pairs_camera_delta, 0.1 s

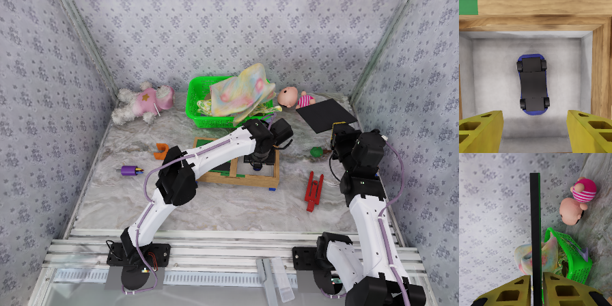R 331 -82 767, 0 -70 71, 15 70 69, 6. L 105 22 898, 7 24 97, 99 8 -9, 48. Camera 869, -1 -56 -83

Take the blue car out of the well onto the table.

R: position x=+0 y=+0 z=+0 rotation rx=-0.1 ry=-0.1 rz=+0.1 grip=-6 | L: position x=+2 y=+11 z=+39 rotation rx=-0.5 ry=-2.9 rz=-1.9 grip=-1
